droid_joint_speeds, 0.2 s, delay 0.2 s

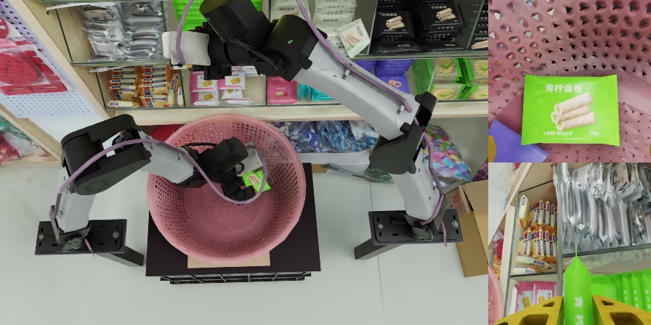R joints 60 124 140 -53 1 -44, 289 99 334, 41 69 -60, 82 0 57, 16. L joints -67 120 52 12 3 1, 161 1 -47, 17 -53 -83, -93 -36 4, 93. Camera -173 -3 979, 34 1 -94, -3 -100 -2

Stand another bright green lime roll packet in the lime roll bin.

[-0.07, -0.14, -0.54, 0.43, -0.05, -0.03, 0.86, 0.00, 0.41, 0.36, 0.00, 0.02, 0.02, 0.00]
